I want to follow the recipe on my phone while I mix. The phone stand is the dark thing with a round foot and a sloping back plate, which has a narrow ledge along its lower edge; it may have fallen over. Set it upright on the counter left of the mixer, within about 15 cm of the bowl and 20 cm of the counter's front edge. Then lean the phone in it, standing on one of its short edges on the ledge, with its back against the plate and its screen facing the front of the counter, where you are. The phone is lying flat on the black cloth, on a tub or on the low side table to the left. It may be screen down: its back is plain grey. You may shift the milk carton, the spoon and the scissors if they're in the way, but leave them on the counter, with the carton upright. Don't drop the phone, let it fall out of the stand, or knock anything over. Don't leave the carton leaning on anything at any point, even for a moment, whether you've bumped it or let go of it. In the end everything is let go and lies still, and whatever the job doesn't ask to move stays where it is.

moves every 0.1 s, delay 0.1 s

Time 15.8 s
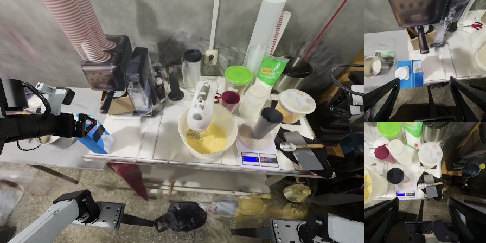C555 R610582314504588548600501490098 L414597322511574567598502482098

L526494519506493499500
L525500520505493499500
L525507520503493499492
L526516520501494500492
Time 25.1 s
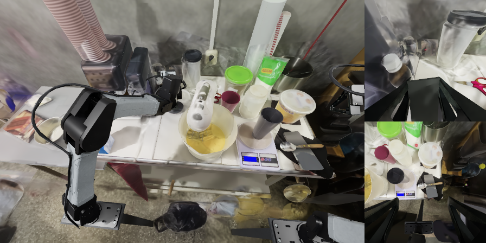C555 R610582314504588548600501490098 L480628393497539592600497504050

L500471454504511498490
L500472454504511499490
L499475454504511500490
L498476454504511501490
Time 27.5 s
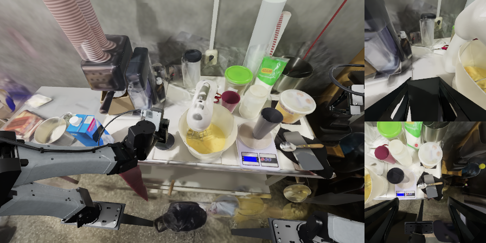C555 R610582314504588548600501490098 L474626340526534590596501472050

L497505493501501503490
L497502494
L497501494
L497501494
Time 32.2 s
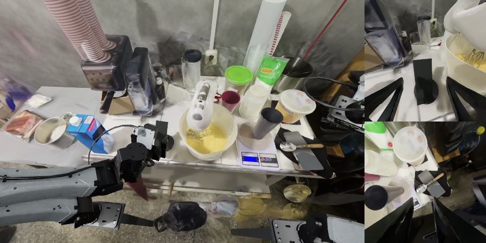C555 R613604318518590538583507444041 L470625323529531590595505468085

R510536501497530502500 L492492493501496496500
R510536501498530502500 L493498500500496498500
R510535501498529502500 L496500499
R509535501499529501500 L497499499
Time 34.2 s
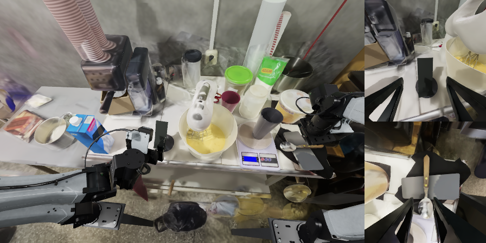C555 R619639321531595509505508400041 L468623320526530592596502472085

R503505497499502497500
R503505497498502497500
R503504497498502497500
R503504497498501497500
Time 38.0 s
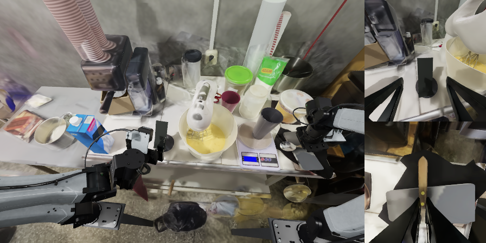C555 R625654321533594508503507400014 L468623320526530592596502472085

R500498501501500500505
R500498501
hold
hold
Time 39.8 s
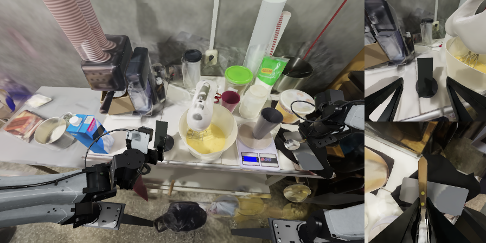C555 R622644324527594518534508406014 L468623320526530592596502472085

R484506502497470500500
R483506501498469500500
R483506502498469500500
R481505502498469500500
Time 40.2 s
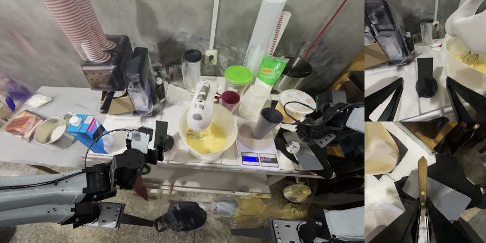C555 R619644325521595525559508419014 L468623320526530592596502472085

R481505503499469500500
R480506502499469500500
R479506502499469500500
R478506502500468500500
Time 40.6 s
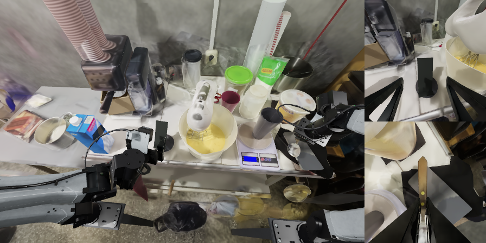C555 R615644326513595529579508439014 L468623320526530592596502472085

R478506503500468500500
R477507502500468501500
R476507502501468501500
R476514502501470501500
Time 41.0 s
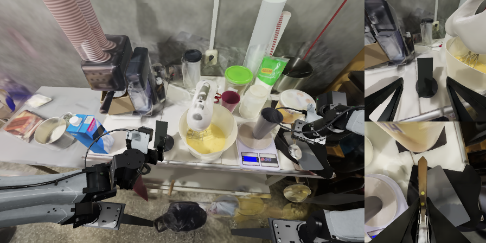C555 R611645328505594532593508464014 L468623320526530592596502472085

R477520501500472500500
R481520499499478501500
R485523497497485501500
R488524496497491501500
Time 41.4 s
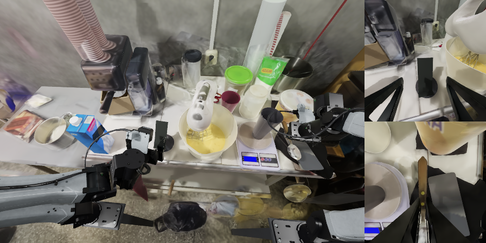C555 R607646330498593536599508487014 L468623320526530592596502472085

R490524495497494502500
R491523494496495502500
R491522494497496502500
R492522494497497502500
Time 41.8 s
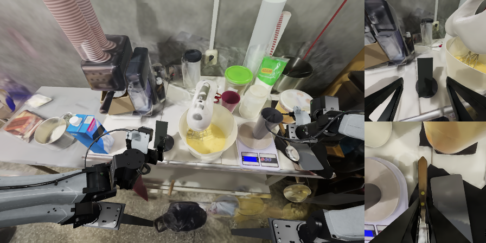C555 R606650330496593536599507492014 L468623320526530592596502472085

R492522494496497502500
R492520494496497502500
R492516494497497502500
R492514494497498502500
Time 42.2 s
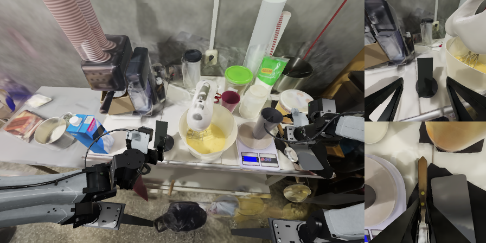C555 R606653330496593536599507492014 L468623320526530592596502472085

R492513494497498502500
R492512495497498502500
R492512495497498502500
R493510495497498502500
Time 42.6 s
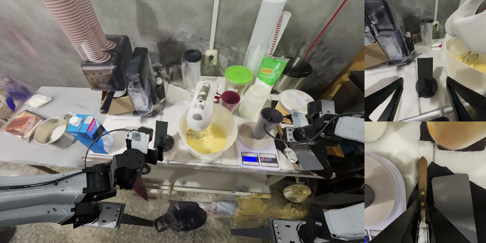C555 R606654329495594535599508493014 L468623320526530592596502472085

R496506497
R498503499
hold
hold
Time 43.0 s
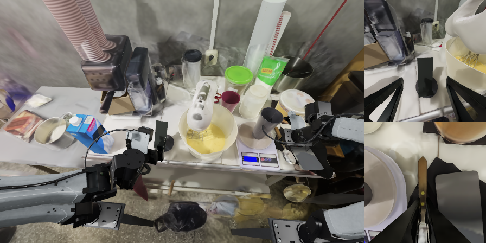C555 R604656328493594533599509494014 L468623320526530592596502472085

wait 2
R498501500
R497502500
R498501500500500500514
R499501499500501500513
R500501499500501500507
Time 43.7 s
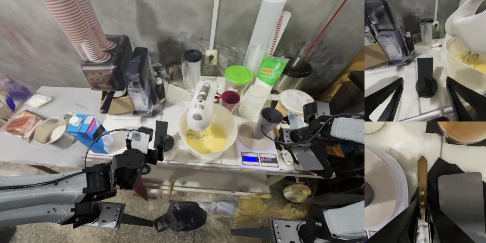C555 R603656329493594533599509495022 L468623320526530592596502472085

hold
hold
hold
R503491497
R504483493
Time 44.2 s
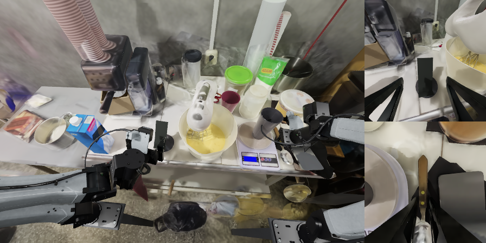C555 R603656328493594533599509495026 L468623320526530592596502472085

R510474490499500498500
R517465492502498497500
R527464496503496495540
R532463499504494494540
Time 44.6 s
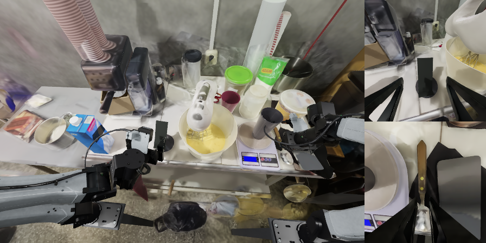C555 R605653322492596526599509495037 L468623320526530592596502472085

R531467499503493494540
R528471500503493494527
R524474502503493494514
R519477503504494495500
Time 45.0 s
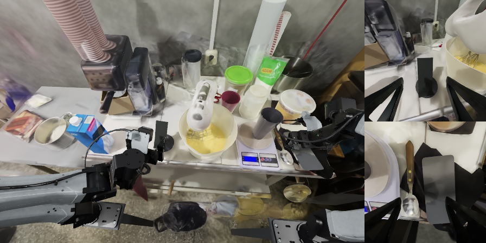C555 R612647319494597524600507499090 L468623320526530592596502472085

R517479503504496495500
R516480503504497495500
R516480503504497495500
R516480503503497495500
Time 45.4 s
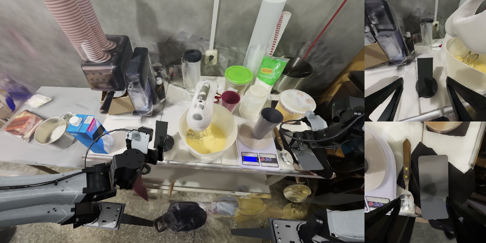C555 R615645318494597523600505503091 L468623320526530592596502472085

R516480502503498495500
R517480503503498495500
R515482503503499496500
R513483504504499496500
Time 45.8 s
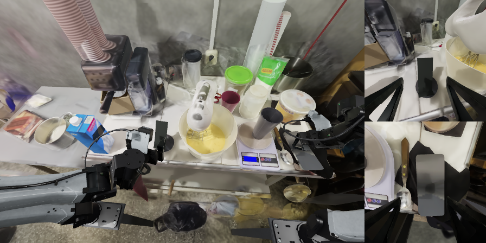C555 R617643317494597522600505505091 L468623320526530592596502472085

R511485504504499496500
R509485504503500496500
R509485504503500496500
R509485504503500496500
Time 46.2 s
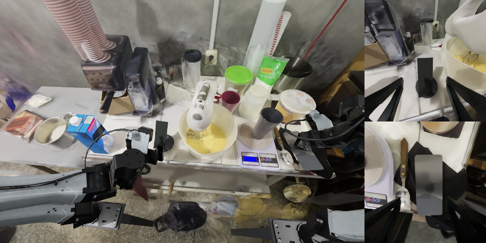C555 R618643317495597522600504506091 L468623320526530592596502472085

R508488504503500497500
R505493502
R503497500
hold
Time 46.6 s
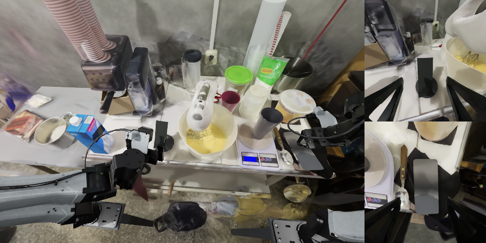C555 R620639318497597525600502506091 L468623320526530592596502472085

hold
hold
hold
R500512503500500500505
R500523506501499500505
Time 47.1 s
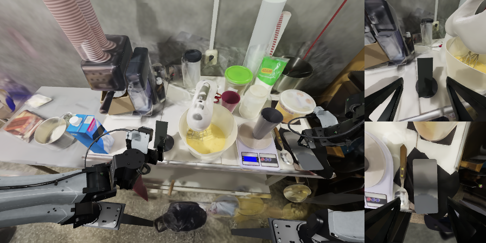C555 R620639318497597525600501506092 L468623320526530592596502472085

R499524504
R494535496495499503500
R494536496494499503500
R494536496495499503500
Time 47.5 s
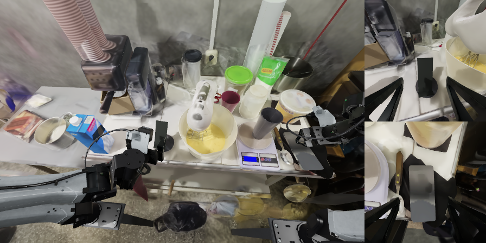C555 R622642322499595530600499507096 L468623320526530592596502472085

R493532494495499503500
R493529493495499503500
R493527494495499503500
R492526493495499503500
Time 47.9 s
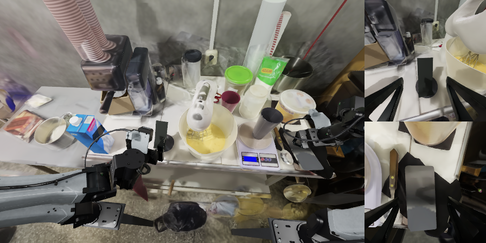C555 R623648323499595530600499507096 L468623320526530592596502472085

R492525493495499502500
R492525493495499502500
R492526493495498503500
R491524492495498503500
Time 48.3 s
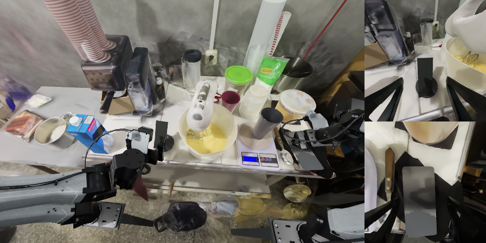C555 R623650324499595530600499507096 L468623320526530592596502472085

R491521491495499503500
R491518491496499502500
R491517492496499502500
R491517491496499503500
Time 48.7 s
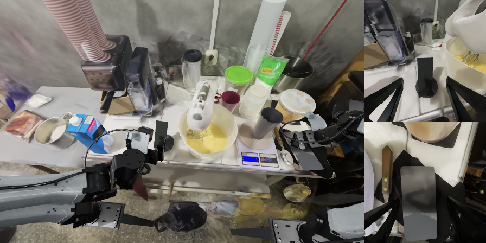C555 R623652324499596529600499507096 L468623320526530592596502472085

R491516492496499503500
R492513493496499502500
R495507496
R498503499
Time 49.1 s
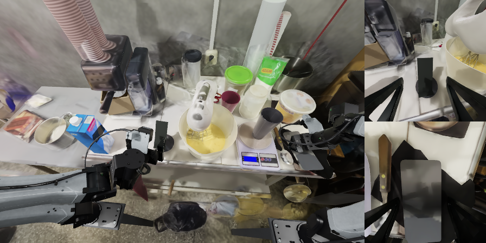C555 R621655322497597526600501508096 L468623320526530592596502472085

hold
hold
hold
hold
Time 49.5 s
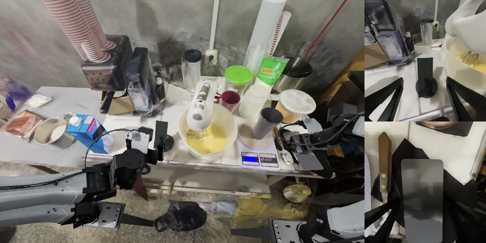C555 R621656322497597526600501508096 L468623320526530592596502472085

R500500500500500500494
R500500500500500500494
R500500500500500500488
R500500500500500500488
R500500500500500500488
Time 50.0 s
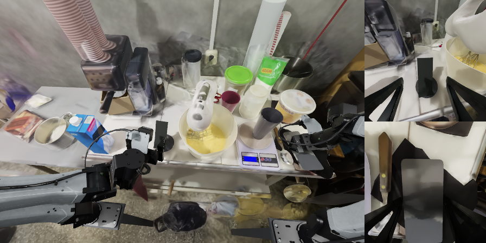C555 R621656322497597526600501508083 L468623320526530592596502472085

R500500500500500500488
R500500500500500500488
R500500500500500500488
R500500500500500500494
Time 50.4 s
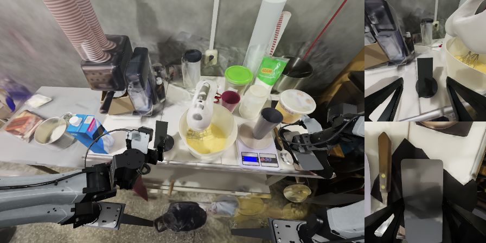C555 R621656322497597526600501508075 L468623320526530592596502472085

R500500500500500500494
R500500499500500500494
R500500500500500500504
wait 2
R499488499
R497476498501500501500
R491465495503498503500
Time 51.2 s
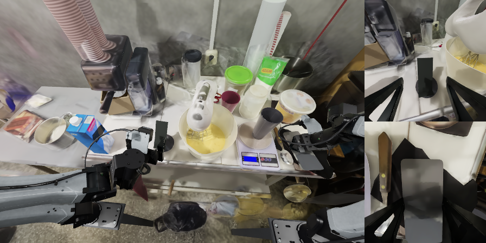C555 R621656321497597524600501508075 L468623320526530592596502472085

R488455497508496504500
R482454499513495507500
R475458497515493509500
R468467490514492512500
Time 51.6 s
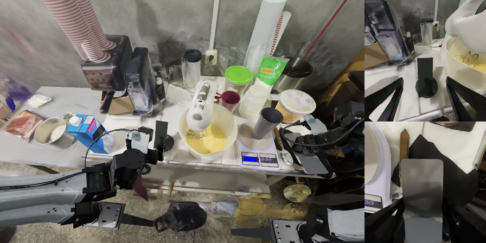C555 R616647316491596525599506510075 L468623320526530592596502472085

R464474484513491514500
R462475483513491515500
R462473485514491515500
R461472487514491515500
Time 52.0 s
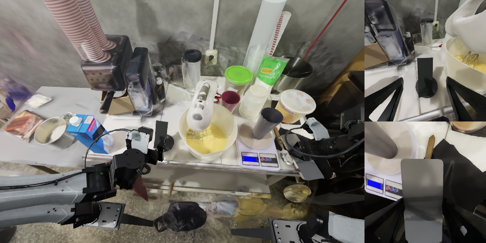C555 R605641309478592532597517519075 L468623320526530592596502472085

R461472488514491515500
R459473488513490516500
R457473489513490516500
R455472490514489517500
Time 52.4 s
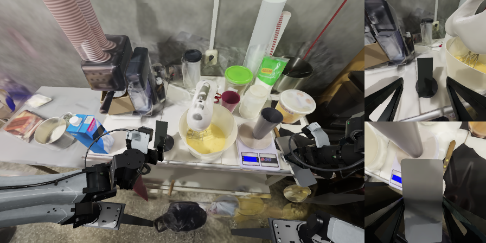C555 R595636303465585538593526527075 L468623320526530592596502472085

R454471491514490517500
R454470492513490518500
R453470492512490519500
R453469493510490520500
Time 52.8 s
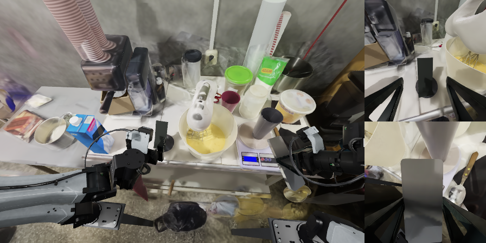C555 R583631300451576543585533540075 L468623320526530592596502472085

R454469494510490520500
R455467495510490521500 L507496494500506496514
R455467493509489521500 L515492487500512493514
R455466492508489522500 L522489480500519489506
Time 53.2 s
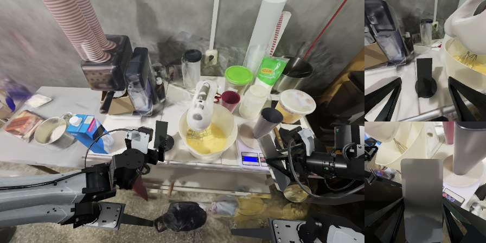C555 R570625298436563544575539554075 L469621319529529591595499470095

R455466491506488522500 L525493476499522490500
R456466489504488522500 L526496474499524491500
R457466488503487521500 L527496472499525491500
R459467486502486520500 L527496471499526491500
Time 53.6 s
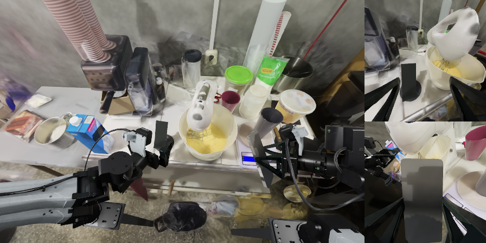C555 R556617298422546541561542567075 L476615313551521583586485451098

R460467486502486520500 L528496470498526491500
R462468485501486519500 L528496469498527491500
R463469484500485518500 L528495467498527491500
R464471484499485517500 L527495466498528491500
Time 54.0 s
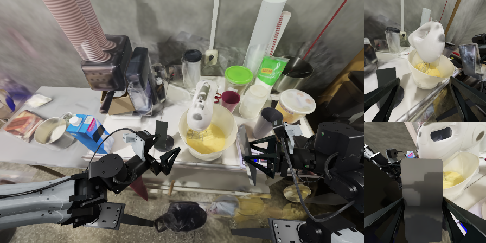C555 R543608296410528533542543580075 L484610306572513569569475433098

R465472484499485516500 L526495466498528491500
R466475484498485515500 L526497465497528492500
R468475485498486514500 L525499466496527493500
R479482489496490510500 L517504475496520496500
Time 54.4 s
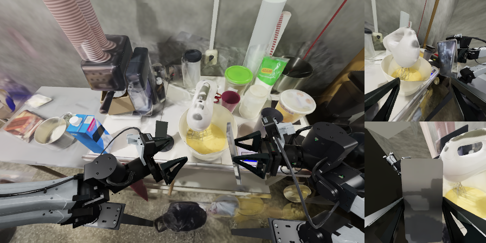C555 R531599293402509519521542588075 L493604296588501547545467417098

R482485491496492508500 L514503477497518497500
R483484492499492508500 L513500480497517496500
R482482492500492508500 L512498481497516496500
R487486495499494506500 L510500486497513497500
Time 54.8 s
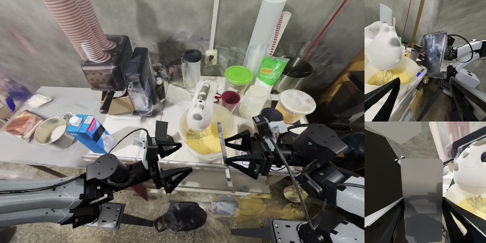C555 R524595291400500509508543590075 L497602290595496530527464411098

R489486496500495505500 L508497489498510497500
R491484497501496505500 L507497491498509497500
R491483497502496505500 L507495493499508497500
R492481498503497505500 L507495494499507497500
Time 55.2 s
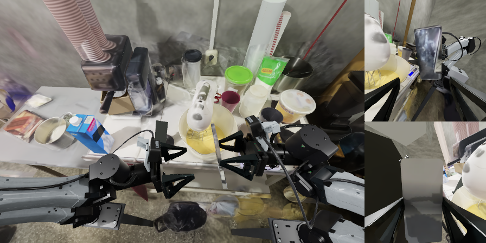C555 R520595289400496504502544590075 L500602285598494520516462409098

R492480498503497506500 L506494496499506497500
R492478499504497506500 L506492496499506496500
R492479500503497506500 L507491496499506496500
R494479501503498505500 L505493498499504498500
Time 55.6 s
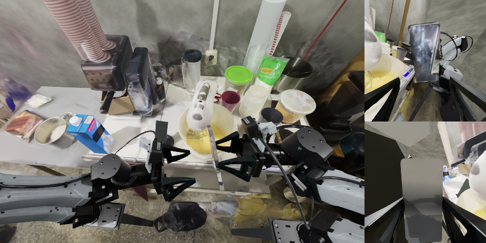C555 R518594288400493500497543590075 L501601283599491514510461409098

R496479502504499504500 L504495500499503499500
R498478502504500504500 L502495502
R498478502505500504500 L502496503
R499479502504500504500 L502496503
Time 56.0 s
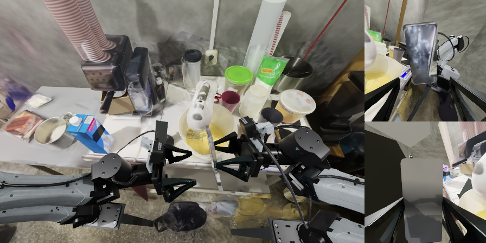C555 R517594288400492499496544590075 L502601282599491511507460408098

R499479502504500504500 L502496503
R499483502504500503500 L501498503
R500488501503500502500 L501501502
R501492500
